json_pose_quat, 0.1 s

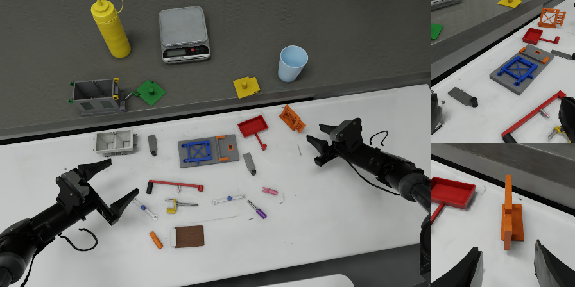R 444 -328 76, 73 42 -54, 51 -86 2, 41. L 370 203 146, 56 -75 -36, -80 -60 -1, 97. Camera 161 1 794, 38 -5 -92, -14 -99 0
{"right": {"position": [0.444, -0.328, 0.076], "rotation": [0.117, -0.845, -0.236, -0.466], "gripper": 0.041}, "left": {"position": [0.370, 0.203, 0.146], "rotation": [0.251, 0.737, -0.371, 0.506], "gripper": 0.097}}

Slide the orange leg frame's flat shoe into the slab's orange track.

{"right": {"position": [0.450, -0.327, 0.081], "rotation": [0.130, -0.840, -0.214, -0.481], "gripper": 0.042}, "left": {"rotation": [0.252, 0.737, -0.371, 0.506], "gripper": 0.098}}
